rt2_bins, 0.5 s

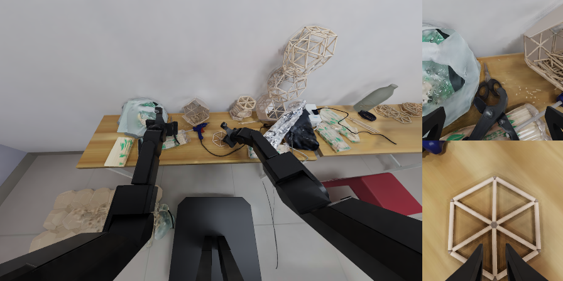R 589 -62 28, 36 44 -82, 79 -61 1, 22. L 617 268 157, 85 7 -51, 1 -99 -13, 99. Base. Camera 217 24 659, 50 0 -87, 0 -100 0

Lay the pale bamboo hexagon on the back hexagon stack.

0 128 129 119 127 128 129 198 128 128 128 128 128 128 2 128 128 128
